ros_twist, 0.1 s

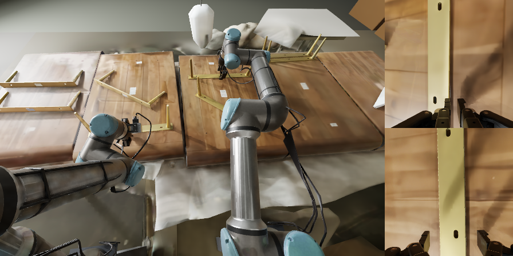R 966 -316 149, 22 0 -97, -97 1 -22, 70. L 535 230 154, 43 1 -90, -90 -3 -43, 14. Camera 79 -8 878, 54 -9 -84, -10 -99 4

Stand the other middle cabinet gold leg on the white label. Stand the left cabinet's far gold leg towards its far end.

right_twist: {linear: {x: -0.107, y: 0.009, z: 0.112}, angular: {x: 0.00, y: 0.10, z: -0.31}}
right_gripper: {position: 0.070}
left_twist: {linear: {x: 0.104, y: 0.029, z: 0.111}, angular: {x: -0.08, y: 0.13, z: -0.26}}
left_gripper: {position: 0.017}
